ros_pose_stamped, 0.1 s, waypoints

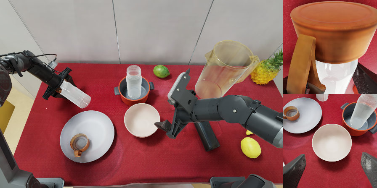R 228 -91 215, 32 56 -76, 86 -50 0, 90. L 420 319 42, 3 -37 -93, 80 -55 25, 63. Camera -2 -1 702, 53 -2 -85, -1 -100 2
right_pose: {position: {x: 0.2278, y: -0.0910, z: 0.2153}, orientation: {x: -0.815, y: -0.466, z: -0.298, w: 0.173}}
right_gripper: {position: 0.0896}
left_pose: {position: {x: 0.4198, y: 0.3186, z: 0.0419}, orientation: {x: 0.877, y: 0.441, z: -0.070, w: 0.175}}
left_gripper: {position: 0.0625}

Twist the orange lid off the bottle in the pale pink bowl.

right_pose: {position: {x: 0.2278, y: -0.0910, z: 0.2156}, orientation: {x: -0.815, y: -0.466, z: -0.297, w: 0.174}}
right_gripper: {position: 0.0900}
left_pose: {position: {x: 0.4226, y: 0.3208, z: 0.0587}, orientation: {x: 0.875, y: 0.443, z: -0.066, w: 0.181}}
left_gripper: {position: 0.0516}
